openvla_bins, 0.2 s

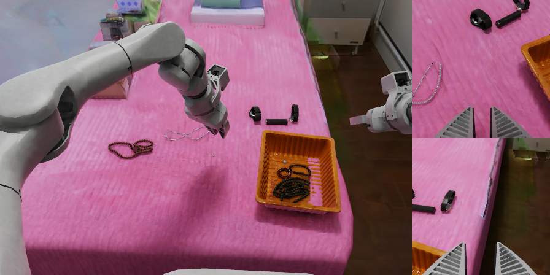R 426 -47 988, -7 3 100, 99 -10 8, 36. L 37 -15 1002, 25 40 88, 84 36 -40, 20. Camera 805, -2 -73 -69

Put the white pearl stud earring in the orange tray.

128 128 128 128 128 128 80 115 133 134 125 128 128 45
